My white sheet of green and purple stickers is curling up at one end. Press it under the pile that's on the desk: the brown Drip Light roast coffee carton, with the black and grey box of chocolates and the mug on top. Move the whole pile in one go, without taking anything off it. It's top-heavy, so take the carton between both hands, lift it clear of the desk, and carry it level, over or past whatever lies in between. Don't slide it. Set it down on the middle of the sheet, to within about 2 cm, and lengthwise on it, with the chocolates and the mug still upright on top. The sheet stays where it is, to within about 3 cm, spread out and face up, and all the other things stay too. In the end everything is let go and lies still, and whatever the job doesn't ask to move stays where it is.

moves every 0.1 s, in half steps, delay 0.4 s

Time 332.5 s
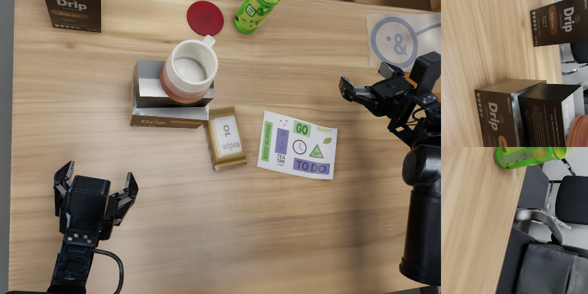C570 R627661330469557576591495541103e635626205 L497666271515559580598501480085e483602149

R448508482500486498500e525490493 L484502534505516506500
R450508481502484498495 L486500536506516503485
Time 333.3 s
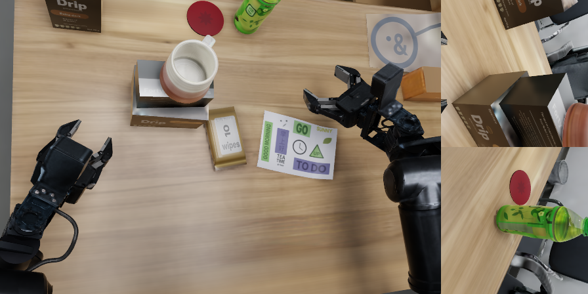C570 R604664322452556568577491563089e641623202 L492666286535554577587510453051e465607164

R436510481502476498494e514496519 L488504541507526507482
R431510479504472498495 L492506541509530507484
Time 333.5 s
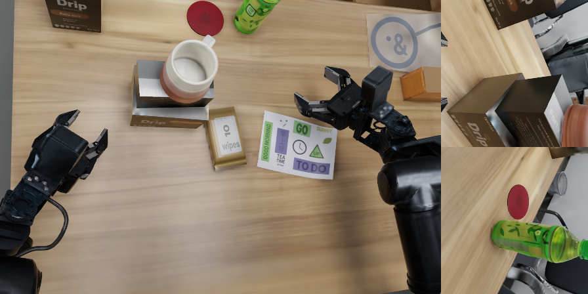C570 R599665321449555566574490566088e642623202 L491666289539553575584513448047e462608168

R446510484502478498500 L490504533507522505489
R448510485502476498493 L493506533507526505485
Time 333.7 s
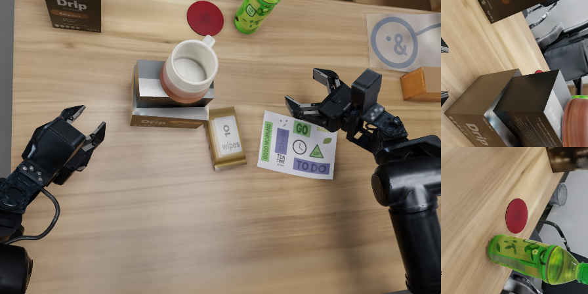C570 R593666319444555562569490572084e642623203 L491667292545552573579515441036e459608172

R438510483504470498494 L498506536509534507487
R436512483506466495495 L494506539511536509491
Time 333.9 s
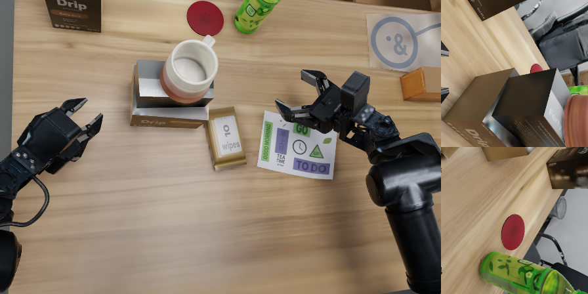C570 R587666317439555557563488577081e643623204 L490667296551551569572518433027e456609178

R444510486504470496500 L498506534511534509500
R465506494502480498500 L496506523507522505500
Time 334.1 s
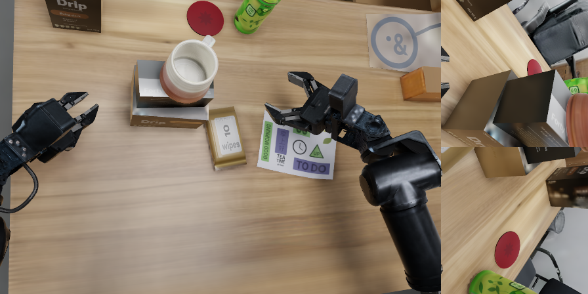C570 R581667315435555553556488582079e644623206 L490667299556550566566521428018e454609183

R472504497504482500500 L500504518505520506500
R473508495504480498500 L503506514505524506500
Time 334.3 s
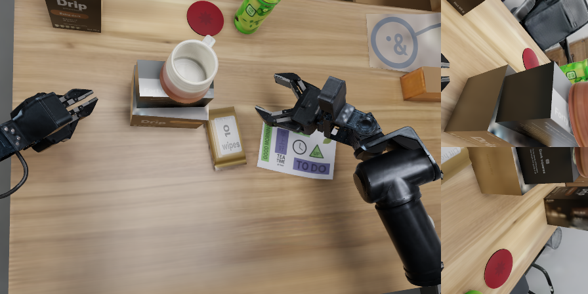C570 R575669313430555546546486587075e644623209 L490668302563550560555525421007e452610190

R475508495502480498500 L504504516507522505500
R486502500502488498500 L499502512504512504500
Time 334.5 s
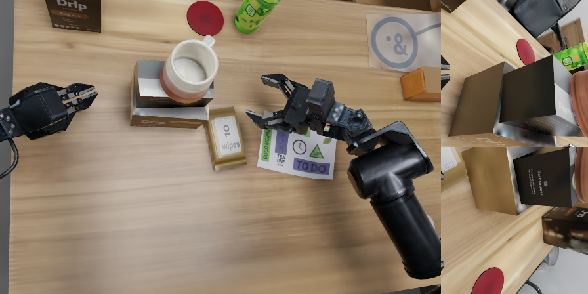C570 R570669311427555540538485591074e645623213 L490668305568549554546529416004e452611196

R488502501502488498500 L503502508504514504500
R486504498502484498500 L507504505504518504500
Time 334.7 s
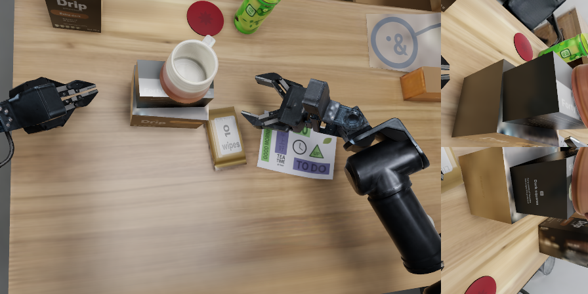C570 R567670311424555535532483593074e645623215 L490669306572550549538531413004e452611200

R486506500502482498500 L505504508504518504500
R488504499502484498500 L505504508504516504500
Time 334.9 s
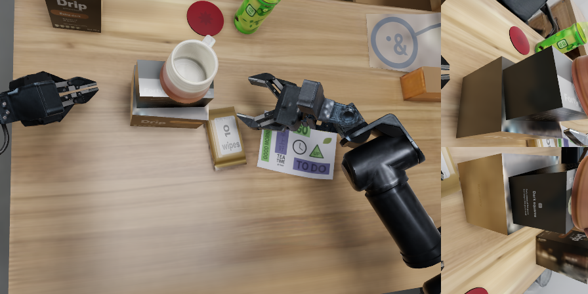C570 R565671310423555531526483595074e644623218 L490669308574550545532534411004e452611204

R490504499504480498500 L507504505507522505500
R490504499504474498500 L508504503509530505500
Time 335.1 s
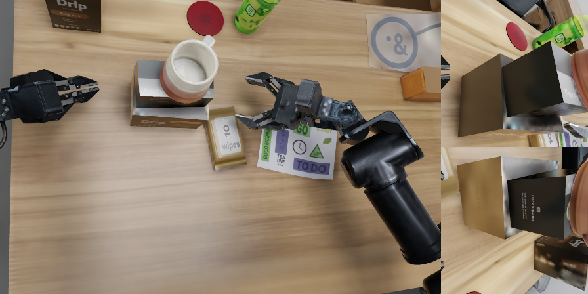C570 R563671310421555528521482596074e644622219 L491669308576550542526535410004e452611207

R496504504504482498500 L505502506504520504500
R499500506502490498500 L501502510502510504500
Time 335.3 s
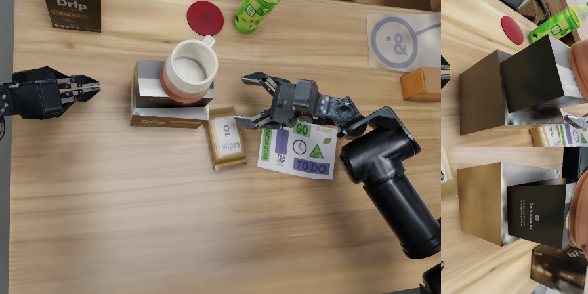C570 R562671310420556523515482597074e644622222 L491670308578550538520537409004e453612210

R498502500502492498500 L502502502502510502500
L502502502502506502500
